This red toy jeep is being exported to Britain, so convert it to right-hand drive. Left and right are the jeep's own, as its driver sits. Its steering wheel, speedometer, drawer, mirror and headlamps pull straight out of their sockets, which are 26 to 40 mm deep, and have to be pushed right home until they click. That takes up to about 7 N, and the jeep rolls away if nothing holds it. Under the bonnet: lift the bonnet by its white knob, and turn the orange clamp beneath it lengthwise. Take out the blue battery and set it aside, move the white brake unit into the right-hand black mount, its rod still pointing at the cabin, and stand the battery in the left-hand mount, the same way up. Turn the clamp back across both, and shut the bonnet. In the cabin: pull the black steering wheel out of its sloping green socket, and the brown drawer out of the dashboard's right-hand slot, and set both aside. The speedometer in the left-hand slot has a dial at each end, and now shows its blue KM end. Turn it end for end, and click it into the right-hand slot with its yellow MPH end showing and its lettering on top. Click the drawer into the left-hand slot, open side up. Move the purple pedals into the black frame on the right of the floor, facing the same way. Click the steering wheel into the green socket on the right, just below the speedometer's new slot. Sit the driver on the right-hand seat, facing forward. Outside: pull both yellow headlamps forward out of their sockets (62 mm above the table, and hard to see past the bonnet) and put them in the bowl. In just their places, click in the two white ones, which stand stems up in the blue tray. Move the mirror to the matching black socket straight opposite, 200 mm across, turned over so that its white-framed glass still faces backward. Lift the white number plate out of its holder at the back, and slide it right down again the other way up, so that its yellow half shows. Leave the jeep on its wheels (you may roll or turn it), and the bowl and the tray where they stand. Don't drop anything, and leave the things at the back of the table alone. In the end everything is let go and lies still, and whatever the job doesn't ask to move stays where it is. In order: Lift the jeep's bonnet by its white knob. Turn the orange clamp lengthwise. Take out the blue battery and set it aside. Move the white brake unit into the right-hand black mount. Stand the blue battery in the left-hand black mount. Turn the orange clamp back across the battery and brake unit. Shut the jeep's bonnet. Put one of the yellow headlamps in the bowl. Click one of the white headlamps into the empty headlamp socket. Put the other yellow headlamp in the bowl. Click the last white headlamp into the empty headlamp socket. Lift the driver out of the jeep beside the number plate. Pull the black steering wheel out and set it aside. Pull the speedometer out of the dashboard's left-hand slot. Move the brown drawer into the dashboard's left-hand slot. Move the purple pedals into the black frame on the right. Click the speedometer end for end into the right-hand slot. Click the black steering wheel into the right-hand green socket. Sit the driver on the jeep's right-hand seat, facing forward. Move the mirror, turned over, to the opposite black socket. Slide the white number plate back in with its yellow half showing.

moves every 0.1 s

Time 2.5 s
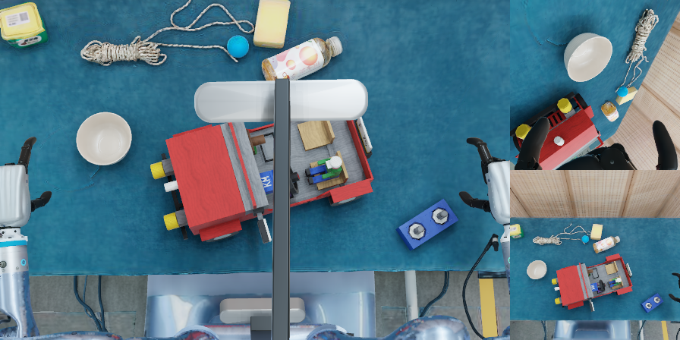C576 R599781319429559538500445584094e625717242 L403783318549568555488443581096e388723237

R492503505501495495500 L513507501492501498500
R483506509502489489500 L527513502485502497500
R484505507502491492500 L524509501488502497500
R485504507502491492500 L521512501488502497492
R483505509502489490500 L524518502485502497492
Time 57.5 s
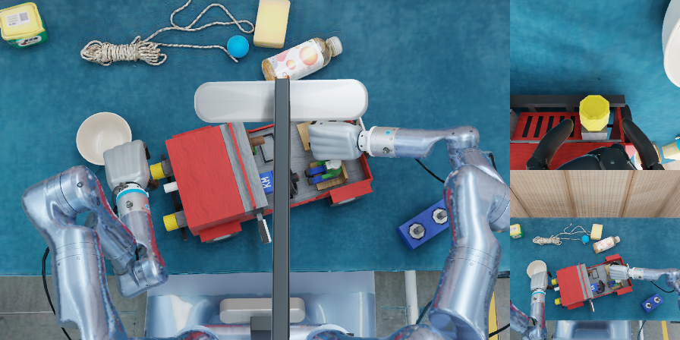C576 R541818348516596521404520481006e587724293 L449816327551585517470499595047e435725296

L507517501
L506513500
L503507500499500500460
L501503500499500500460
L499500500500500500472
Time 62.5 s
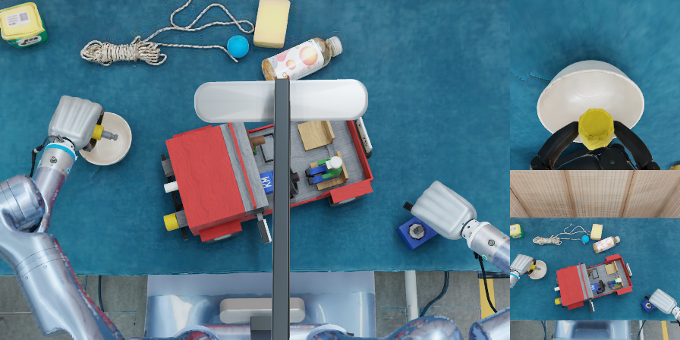C576 R589818303481595475421501562032e620713262 L419815347534594498525493596029e418716290

R503507503500504502500
R502505503500504501500
R502504503500504501500
R502504504501504501500
R503504504501504502500
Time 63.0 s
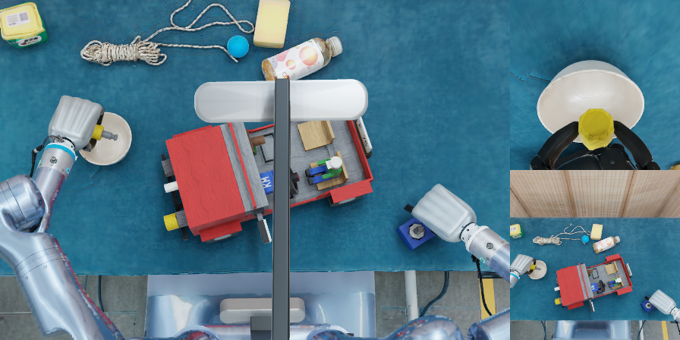C576 R590822302478594474425501566032e620716261 L419815347534594498525493596029e418716290

R503504504500503501500
R502500505
R501498505
R500497505
R500497505
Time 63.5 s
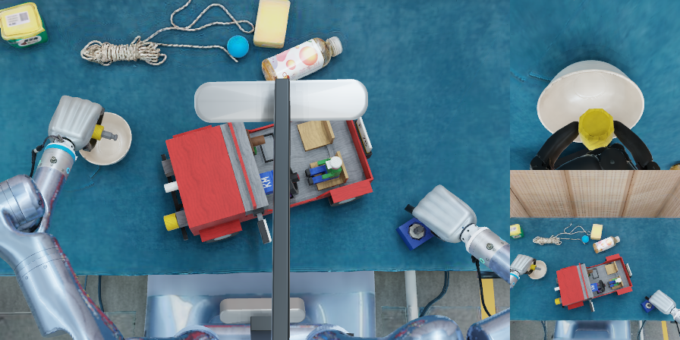C576 R590823302478594473426501567032e620717260 L419815347534594498525493596029e418716290

R500497505
R500497504
R500498503
R501499502
hold
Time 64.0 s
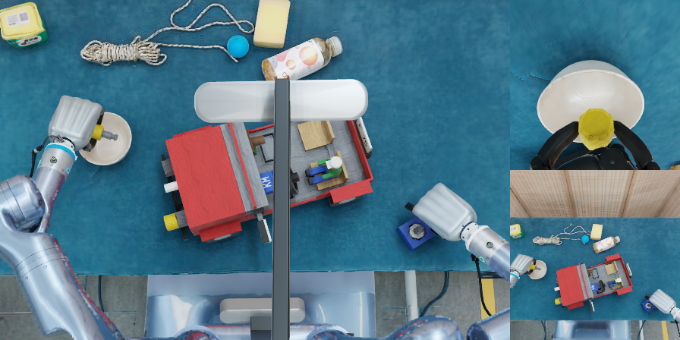C576 R590823303477594474426500568032e620718260 L419815347534594498525493596029e418717290

hold
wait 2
R494504494500502500500 L500512500
R488507489 L499524500
R486509486 L499529499
R489509489 L500526500
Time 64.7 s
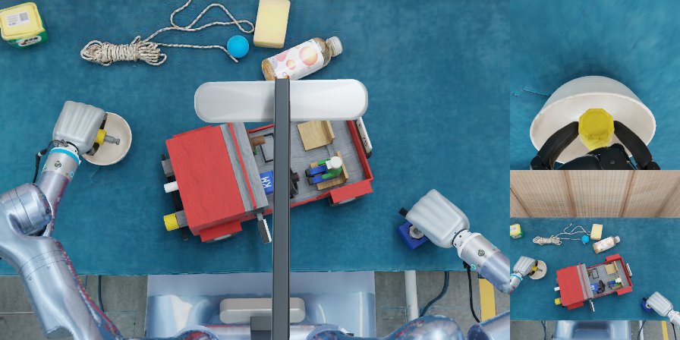C576 R587824300477594475427500569032e621719259 L419822347534594497526493596029e418723289

R493506493500501501465 L501519501
R496503496500501501465 L500514500
R499500499500501501489 L500506501500500499522
R498500499500500501491 L500502501500500499522
R498501499499500500491 L500500501500500500518
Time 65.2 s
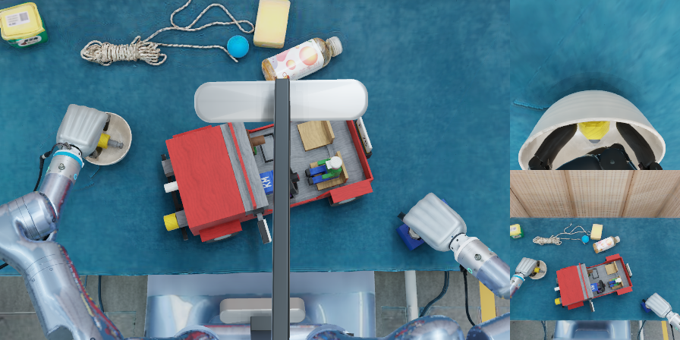C576 R586826299476594476428500569013e621720258 L419828347535594497526493596038e419730287

R499501498499500500491 L499501500500500500506
hold
hold
hold
L500485500
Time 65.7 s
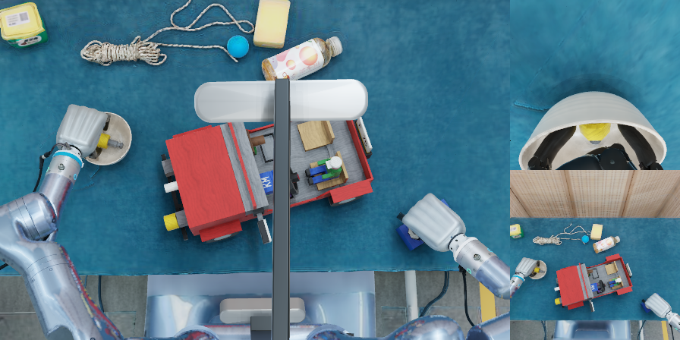C576 R585826298476594475428500569013e621720258 L419828347535594497526494596040e419728287

L500470500
L499459503
L498475502
R500488500 L515477500499499496500
R500476500 L532473496497499492500
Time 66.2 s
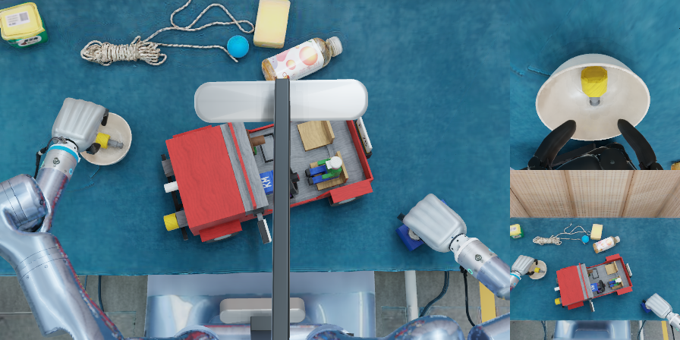C576 R585823298476594475428500570013e621718258 L423814346538592496525494597040e419715290

R497474505500501502491 L537470500498499491500
R494479507499502504491 L532477500498498492500e503475502
R492481508498503505491 L531481498497498493500e502479501
R496488506499502503491 L518488499499499495500
R493489508498503505491 L519488500499499495500
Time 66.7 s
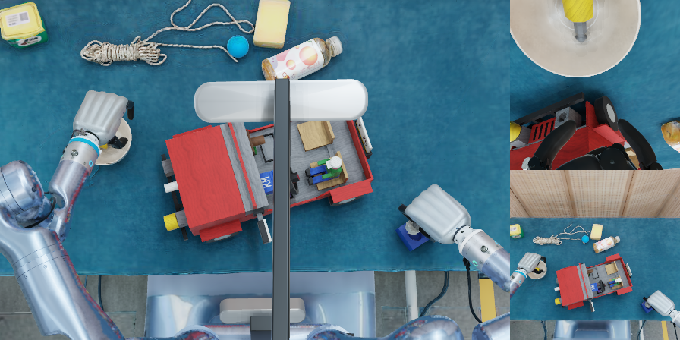C576 R583814300468591473431497572013e621709259 L438805346550587493522495597040e421704292

R487486511497505509491 L526486498498498494500
R485482515497505510491 L535481499498499492500
R491489510498503506491 L519489499499499495500
R491489510498503506491 L518490499498499495505
R487487511497505509491 L526487498498498494505
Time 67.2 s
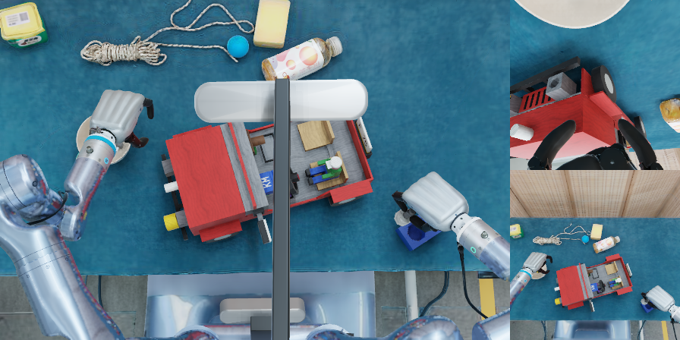C576 R577807305453583470438493578013e620706261 L450799345559581492520496598041e424699293

R484483515497506510491 L535483498498499492505
R490490510498503506491 L520490499499499495500
R491491510498503505491 L519490499499498495505
R487488511497505508491 L527488498498498494505
R483484515496506510491 L536485498498499492500
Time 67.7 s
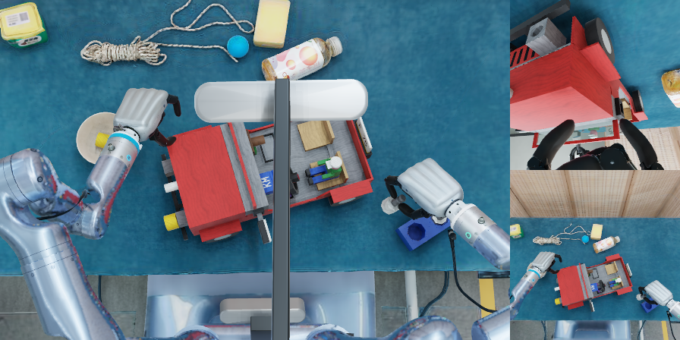C576 R570801310439574470446489583013e619704264 L465793344568573491517497598043e428695294

R491491510498504506491 L521491499499499495500
R491492510498504506491 L520492498499499495505
R486490511497505509491 L527490498498498494505
R482487514497506510491 L537487496498498492500
R489492508498504506491 L522492497499499495500
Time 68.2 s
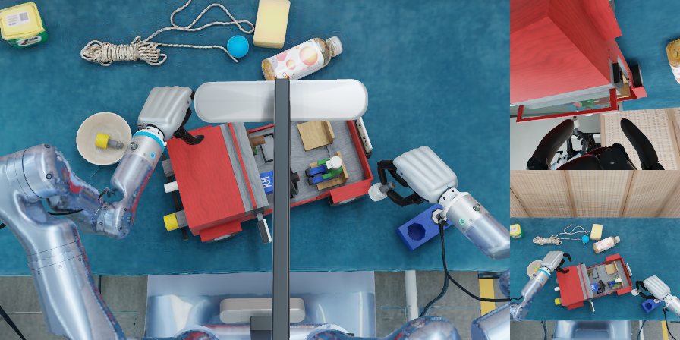C576 R564796315428563472455487588013e618703265 L478788343575565491514498599045e433693295

R489493509498504506491 L522494497499499495505e503501501
R485491512496505509491 L529492497498498493505
R481488514496506511491 L537490495497498491500
R488493508498503506491 L522494497499499495500
R488494508498504506491 L522495497499499495500
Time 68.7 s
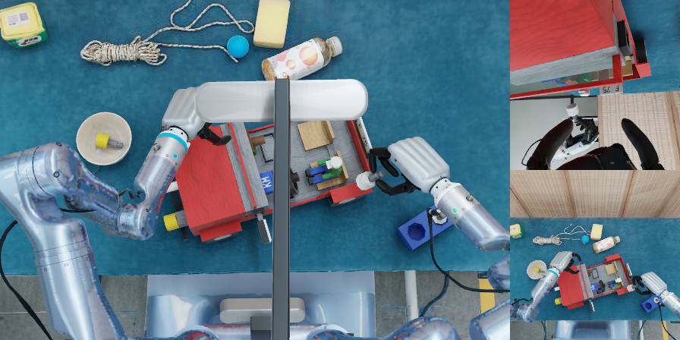C576 R558792319418552475464487592013e617704267 L490785342582557491512498599046e437694296

R485492511496506509491 L528494497498498494500
R481490514496507511491 L538491495498499492500
R488494509498504506491 L523495497499499495500
R487495508498504506491 L522496497499499495500
R485494511497505509491 L528495498499497493500
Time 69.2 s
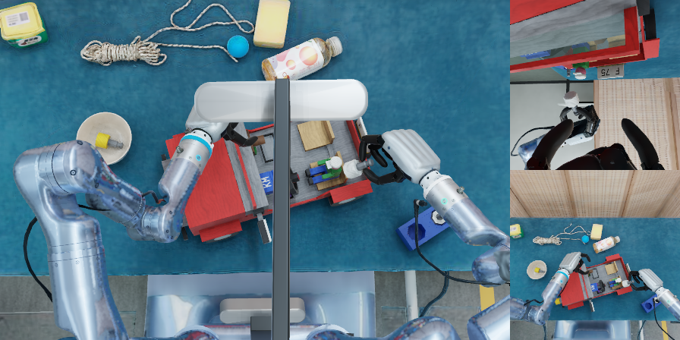C576 R553789324411541480473488596013e616705268 L502782341587549492509500600046e442696298

R481492513496506511491 L538493496499498491500
R488495508497504506491 L523497498500499495500
R487495508497504506491 L522497498500499496500
R485495511497506508491 L529496498499497494500
R481493513497507510491 L537495496499498492500e516517502
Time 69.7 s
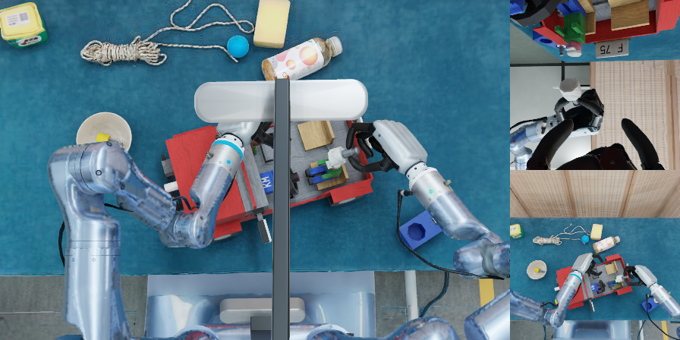C576 R545786329404525488485491599013e615709271 L519780339593537494506500600046e450701299

R487496508498504507491 L522498498499499495500e507513501
R486496510497505508491 L507500500
R483496513496507509491
R481495512497506510491
R489496507498504506491
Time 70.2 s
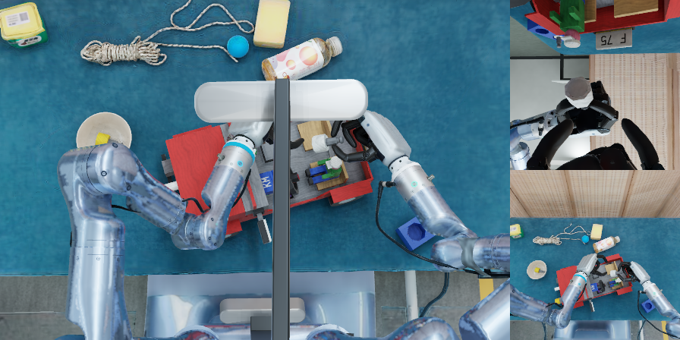C576 R538784334401511496496496600013e613714274 L523779339594534495506500600046e452704299

R492498506499503504491
R490498507499504505491
R489498506498503505491
R491498505498503504491
R492498505499503504491
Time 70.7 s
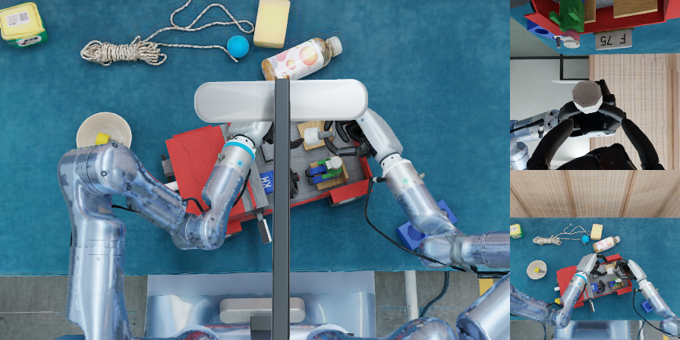C576 R535783337400505501501498600013e611717275 L523779339594534495505500600046e452704299

R492499504499503504491
R493498505499502504491
R494498505499502503491
R496499503
R497500500
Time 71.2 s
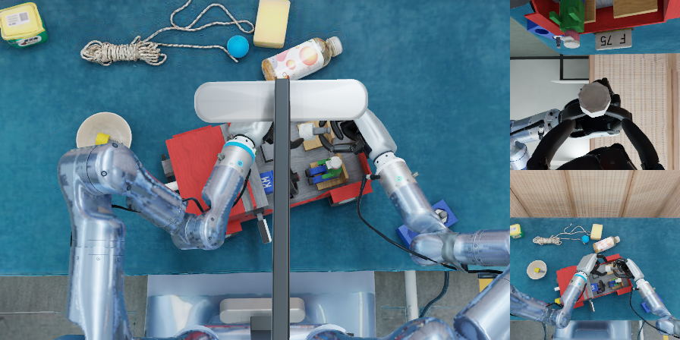C576 R532783339400501505505500600013e610719277 L523779339594535495505500600046e452704299

R498499500
R498499500
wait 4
L504507499500499499500
L508515498499498499500
L509515497
L507511499
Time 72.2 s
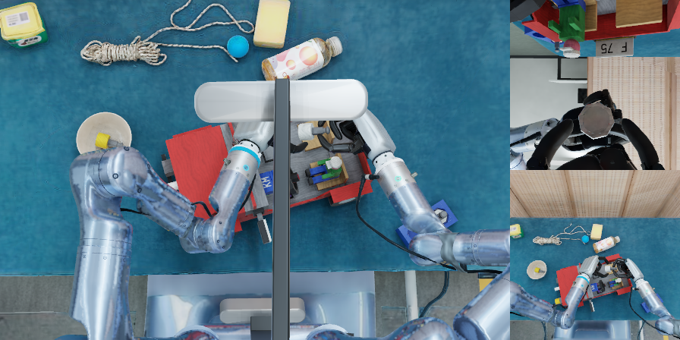C576 R532783339400500505505500600013e610719277 L525784338594534496504501600046e455708299

L504504500500500499460
L502501499500500499460
L500499500500500500472
L500499500500500500475
L500499500500500500475
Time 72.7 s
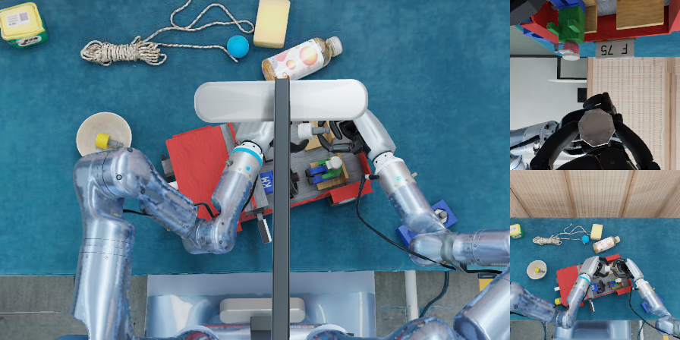C576 R532783339400500505505500600013e610719277 L526785338594533496503502600030e456710299

L500499500500500500475
R500500500500500500525
R500500500500500500525
R500501500500500500516
R500501500500500500505
hold
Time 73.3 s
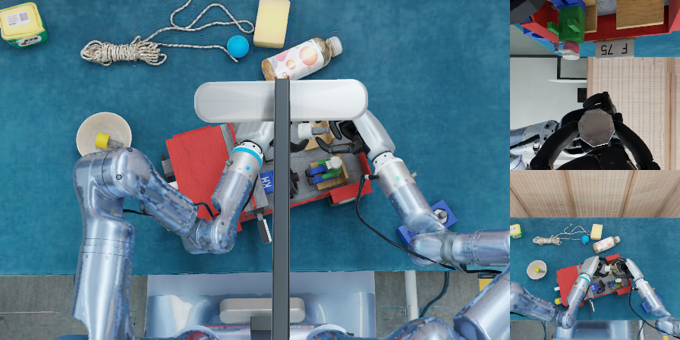C576 R531783339400500505505500600027e610720277 L526785338594534496503502600030e455709299

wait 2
R510508499 L496497501
R520516498 L492493501
R516517499504495494500 L485496506501502507490
R505512500509489489500 L480501510502504515490
R500507501511487488500 L475501512502504518490
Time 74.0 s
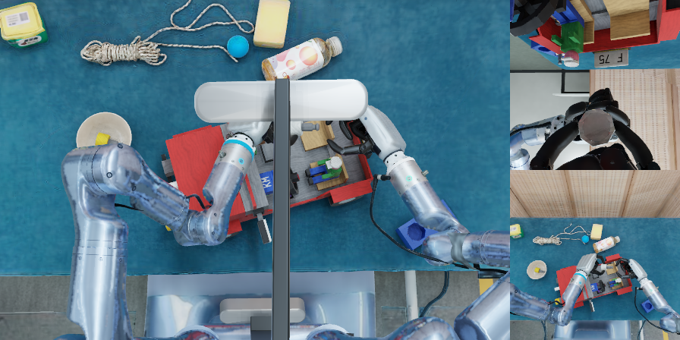C576 R537788339400507499498493600028e611721275 L521784340590543494506501600030e454703299

R500508501511488488500 L473501511501504519490
R499507501510489489500 L467502510501503517490
R499506501509490490500 L465502508502502514490
R500505501507492492500 L469503506502501511490
R500505501506492493500 L469502503501501508490
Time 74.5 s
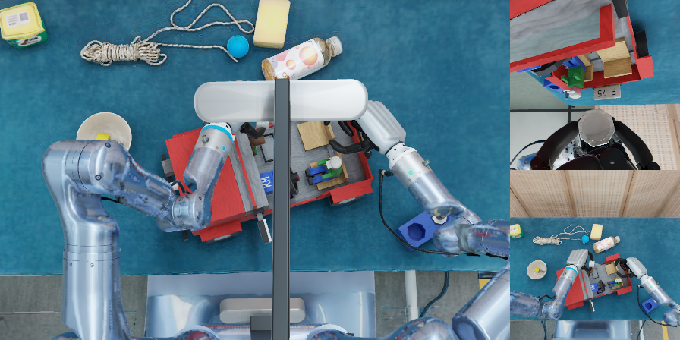C576 R538791340405527483477478595028e609721277 L504785344574567491511501599030e451692297

R500505501507492493500 L465502500501500506490e477497499
R500505501508492492500 L460503500502499505490e473500499
R499503499504495495500 L476502501
R499503500504495495500 L477502499
R501504501506493493500 L470502496502499499490
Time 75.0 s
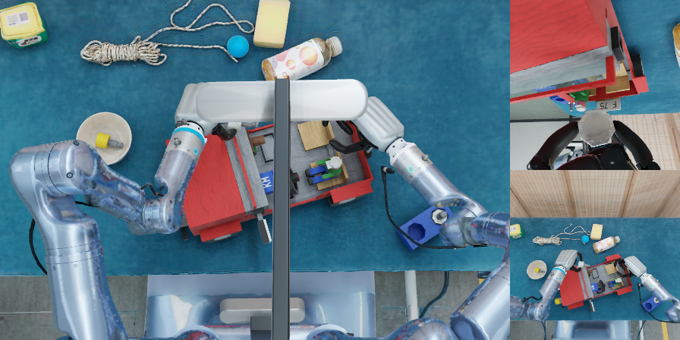C576 R538793340410538477465472590028e608721279 L492785343571570492512500599030e442691296

R501505502508492492500 L460504495502497498490
R499503500505495495500 L475503496
R499503500505495495500 L476504495501498498490
R500504501506493493500 L471504492502497495490
R501505501507492492500 L461507490501496494490
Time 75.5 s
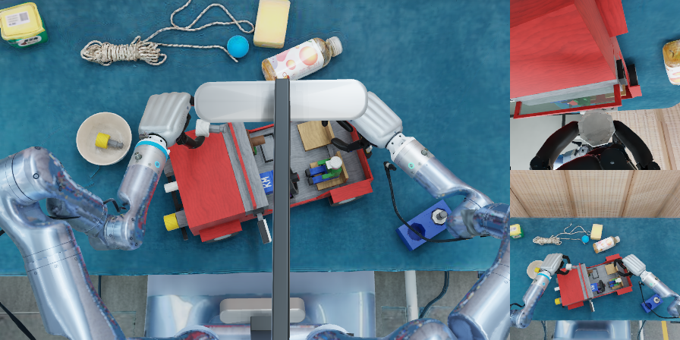C576 R538795341418551472452467581028e606722281 L477787340575566497507496600030e430695294

R500503500505495495500 L476504494501498497490
R500503500505495495500 L477506493501497496490
R500504501506493493500 L473507490501496493490
R500505502507492492500 L462513486500494493490
R499504501505495495500 L478507492501497496490
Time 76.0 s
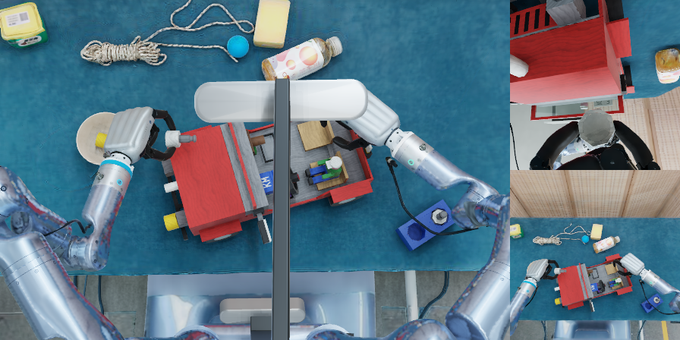C576 R539797342429563470439465571028e603722283 L461790335582557505498495600030e415703288

R500504500505495495500 L479510491501496496490e480517488
R500505500506493493500 L476513489501495493490e476523483
R500505501507492492500 L467518485500493492490
R499503501504495495500 L481511490500496495490
R500503501505495495500 L484516491499496498490
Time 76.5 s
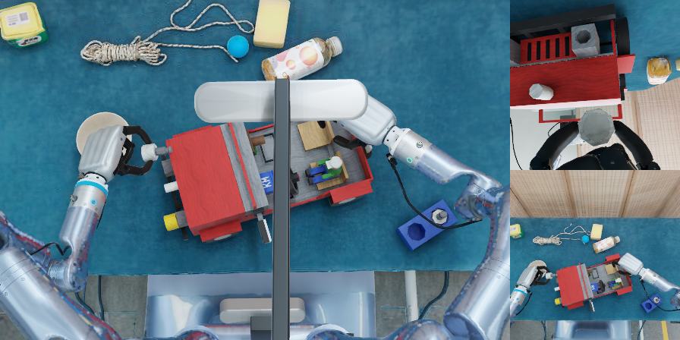C576 R539799343438572469430465562028e602722284 L451795331586549512489494599030e407711282

R501504501507493493500 L482521490499494498490
R501505501507492492500 L475528486498492498490
R500503500504495496500 L486517490499495498490
R499504500505494495500 L492521493498496503490
R500505501507492493500 L494529495497494507490
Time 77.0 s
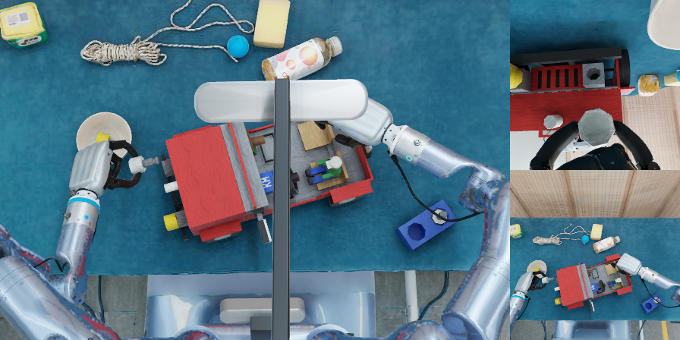C576 R539801343450582472419468549028e599722286 L443807326584550520479496598030e405721278

R500505501507492492500 L493534493495493507490
R500506501508491491500 L498534496495494510490
R501507502510489489500 L501535499494494514490
R501508503511488488496 L505521500496496507490
R500508502511488488500 L504506500
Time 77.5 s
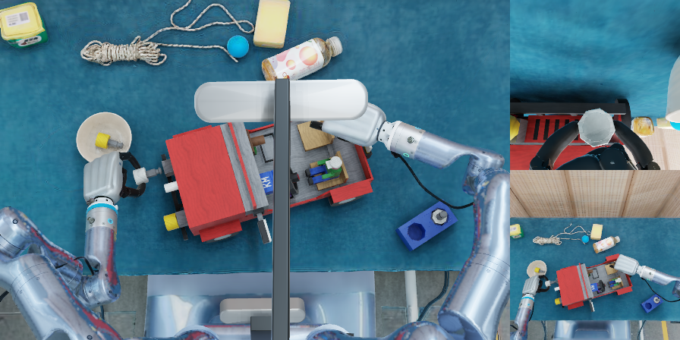C576 R540804345471594480407477528028e596722289 L442820325573564522470501596030e411731280

R500508501511488488500
R501508501511488488500
R501508502511488488500
R501508502511488488500
R501508502511488488500
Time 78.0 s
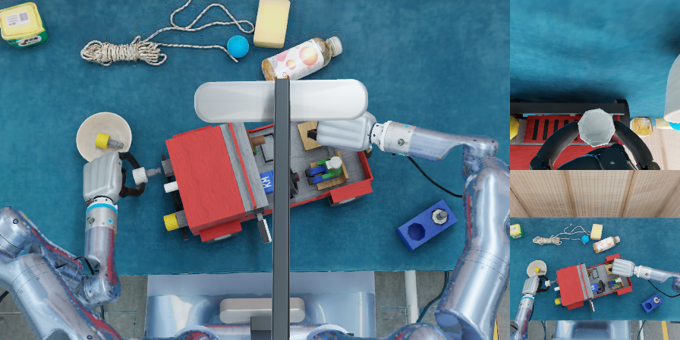C576 R541808346494600497400494504028e592721291 L442820325573564523470500595030e411731280

R501508503510488488500
R501508503510488487500
R502509503511488487500
R502509502511488488500
R503509503510489489500
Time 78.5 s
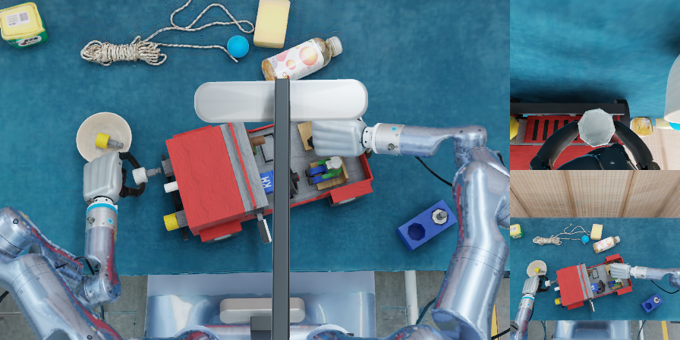C576 R541812347512598516402515485028e589719293 L442820325573564523470500595030e411731280

R501509501505494494500
R500509500
R500509500
R501508499
R501508498
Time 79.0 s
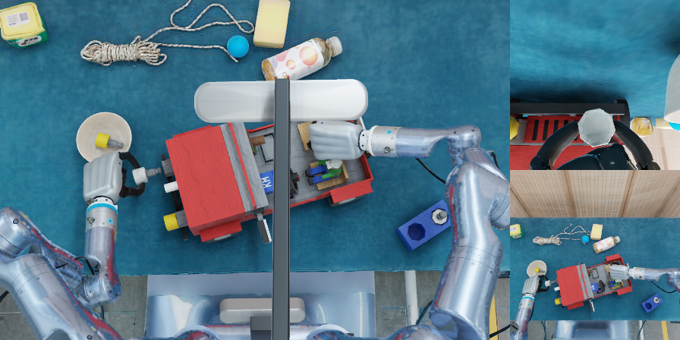C576 R541816348516596521404520481028e587722293 L442820325573564523470500595030e411731280

R500508499
R500505499500500500473
R500502499500500500473
R501502498500500500495
R501502498
